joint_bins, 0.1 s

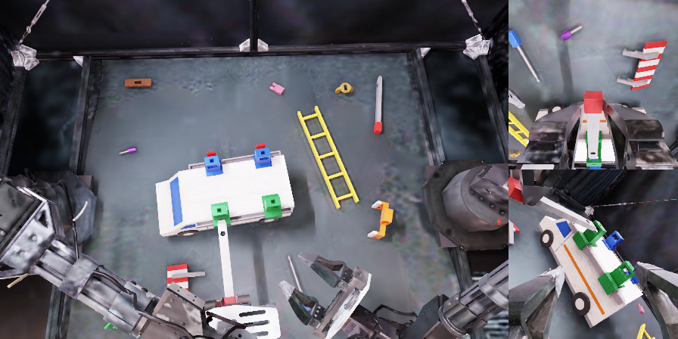R joints 48 24 28 -97 86 98, -144 -49 154, 55 83 2, 58 -40 71, 67. L joints -31 25 -17 12 91 51, -190 64 148, 27 2 -96, -10 99 -1, 20. Camera -188 29 822, 34 -2 -94, -3 -100 1

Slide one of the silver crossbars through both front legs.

128 128 128 128 128 128 252 129 127 129 128 128 128 0
